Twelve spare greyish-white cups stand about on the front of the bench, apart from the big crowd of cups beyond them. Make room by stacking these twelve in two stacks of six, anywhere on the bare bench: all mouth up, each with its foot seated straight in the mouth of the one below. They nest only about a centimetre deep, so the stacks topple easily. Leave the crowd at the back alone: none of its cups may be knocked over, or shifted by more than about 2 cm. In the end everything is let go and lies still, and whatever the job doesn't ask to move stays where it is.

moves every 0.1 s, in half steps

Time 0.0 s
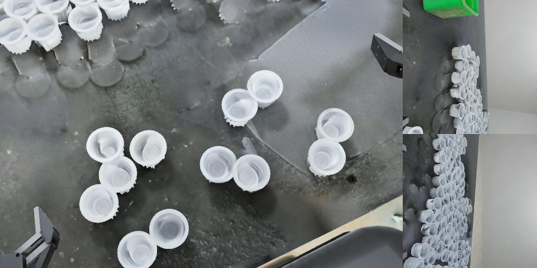C572 R560627334440529575578501562106e604650224 L429659278474527593596501526107e472642146

R484512486497488492500 L514504504494508499500
R468526474491476485500 L526506505487516500500
R457536465492476483500 L533500509487518500500e434496494
R452540460493480486500e550466488 L537500510489514499500e434494496
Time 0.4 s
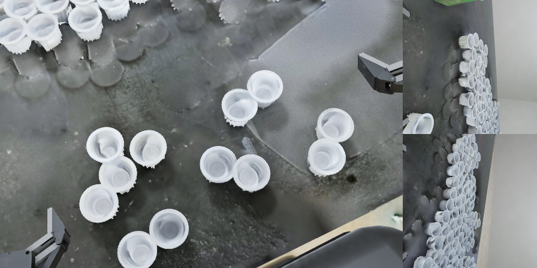C572 R553632330434537565569497572106e610646225 L435661279483535592598501518107e466642146

R448542454492480488500e549466489 L542504510490514502500
R469528471495488491500 L527502508495510502500
R469526472495488491494 L527502508495508502491
R459532466496486489494 L540506509491510500491
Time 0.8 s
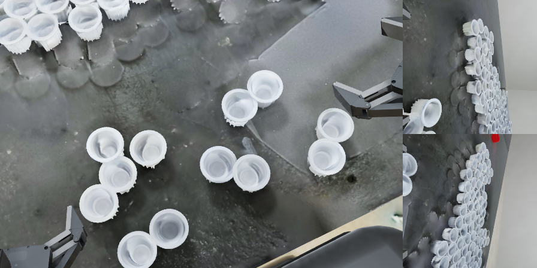C572 R546639323430544557561495579104e617642224 L442662280490541591599503510102e459642147

R449538457494482489500 L550504512491514500493
R464528468494486493500 L533500511496510500500e472506514
R465528471495488491491e527480517 L529500509496508500489
R457534465494486489491e531480528 L536506508491510500489
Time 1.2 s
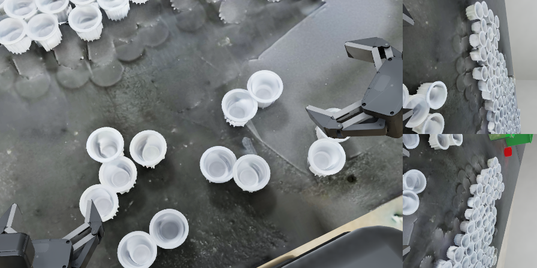C572 R538645317429551548553494584096e621639226 L449664281496546589600503503092e455644150

R448540454494480489493 L542504510491514500492
R464524468496486494500 L526498510496510500500
R466526469494486493491 L523498508494508499489
R457532465496484489491 L529502509491510500490
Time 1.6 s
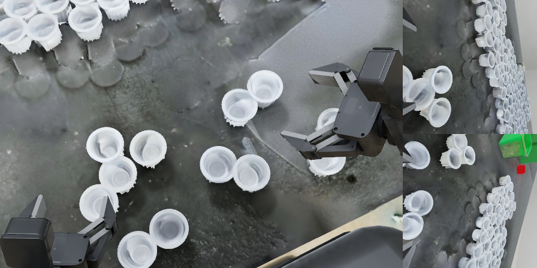C572 R530652309428557538543495590087e625637233 L455665283503552585600502496081e452646155

R448536459496482489493 L532498512493512501493
R462524472496488494500 L520498509496510500500
R466524473495486491491e502498554 L516498507494510499493
R460532468494482489491e500498568 L520502505491512500493
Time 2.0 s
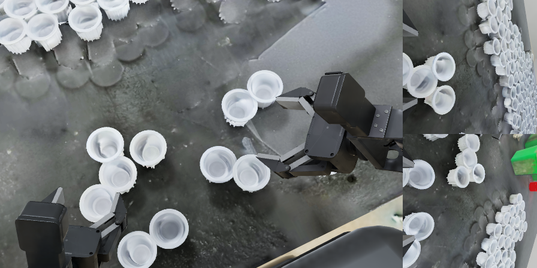C572 R522658302428563528533495594078e625637242 L460666283509557581599501488074e449649161

R460530468496482489493 L520496509493512501495e471508539
R473518481498490495500 L512496508496508500500
R478514486497488492500 L504496506495508502500
R479518484496486489500 L506502501493508501500
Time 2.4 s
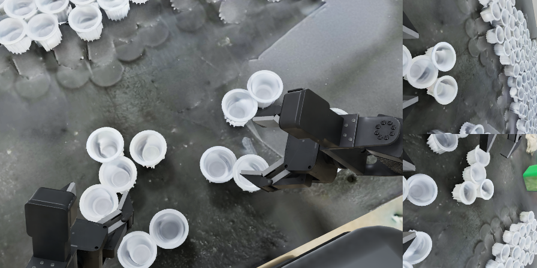C572 R516663298430569520524496597074e623637252 L463666284515561577598500481071e445650167

R478512486497486492500 L505498504495508502500
R482510487496490494500e494490548 L507500503494508499500
R484508491498492495500e498486543 L502500505496506500500
R492508498501490494500 L500498504e477494512
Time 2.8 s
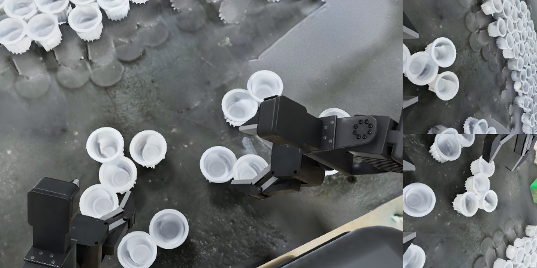C572 R513665295432572513516498599074e621637261 L465666284519564574597499476071e443651172

R492508494498490495500 Le477492503
R492506494496490494500 L490500502
R492506494496490494500 L495500502
R492504498499490493500e492482547
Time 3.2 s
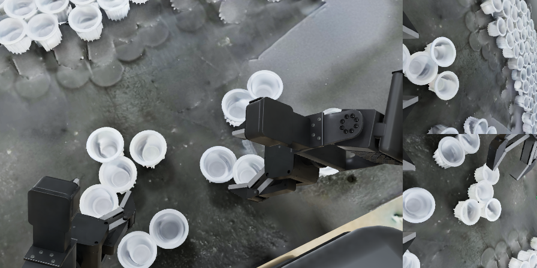C572 R511666293434575506509500600074e619636267 L464666285519564574597500476071e440650172

R493504497498492495500e496478542
R498500505 Le486492498
Le486492498
L496500500
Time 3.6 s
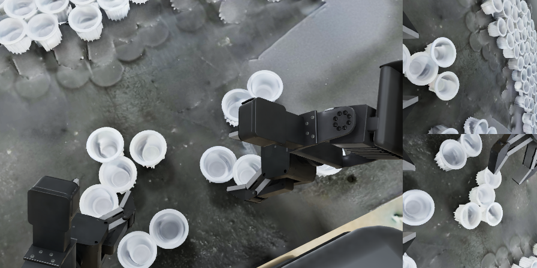C572 R510666293436576504507500600074e619633271 L464666285518564574597500476071e439650172

hold
hold
hold
hold
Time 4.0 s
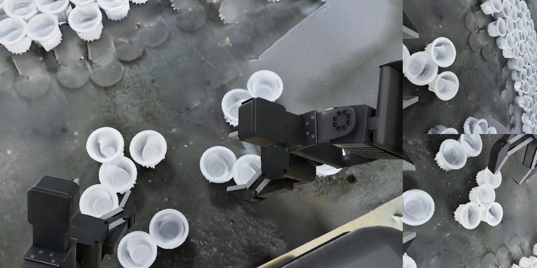C572 R510666293436576504507500600074e619633271 L464666285518564574597500476071e438649172

hold
hold
hold
R492514507 L505514518
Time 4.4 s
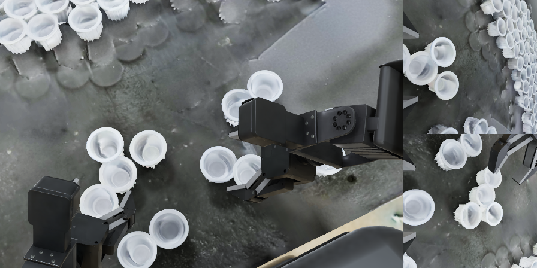C572 R510667294435576504507500600074e619633272 L465667285518564574597500476071e438650173

R485528513 L512528536
R484534510 L515532540
R483532508 L516528538
R480534504e488500517 L511532534
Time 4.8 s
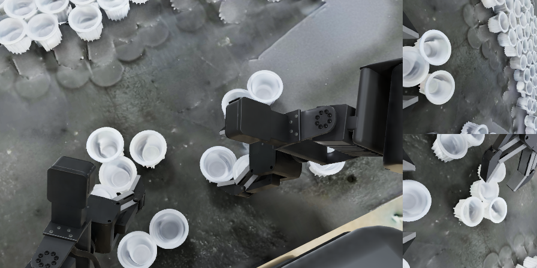C572 R507673296435576505507500600074e617633273 L467673293518564574597500476071e438651177

R476536500e484504515 L507536527e487498514
R487532500 L504532515e487494505
R492522498 L500526504
R496514498501500498470 L499514502500500500474
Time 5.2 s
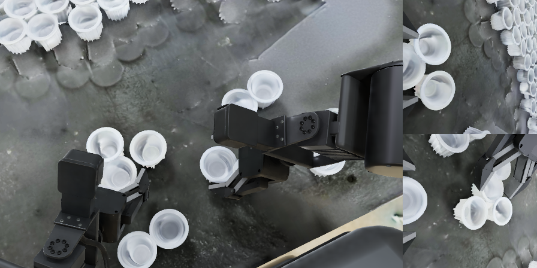C572 R504679296436577505507500600070e616634274 L468678296519564575597500476067e436650179

R499508497498500499470 L500510500500500500474
R498502499500500500480 L500506500500500500483
R500502500500500500492 L502506496498500499492
R500480500500500500492 L500486496497500501492
